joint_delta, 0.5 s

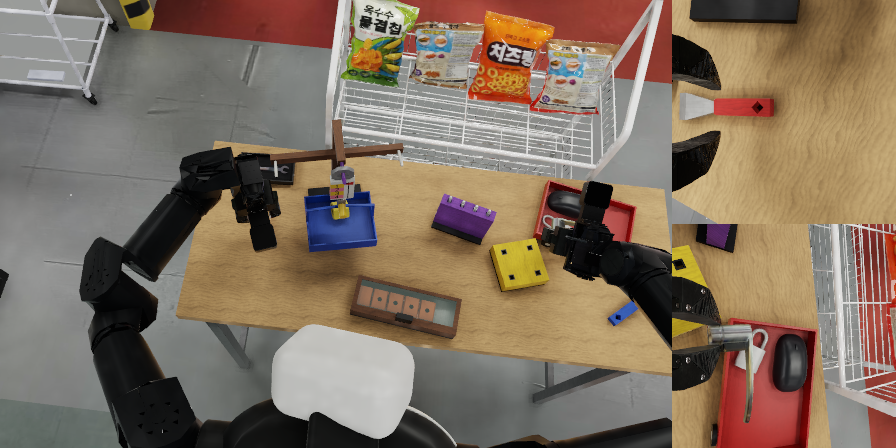R joints 70 -109 -52 -93 -124 30 -31, 532 -445 110, 49 -9 -87, -15 -99 1, 21. L joints -61 36 -59 -69 -42 -43 -80, 533 221 64, 13 4 -99, -31 95 0, 47. Camera -8 16 1328, 39 2 -92, 9 -100 2

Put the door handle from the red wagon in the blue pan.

R478472464288392426313479 L500500500500500500500501
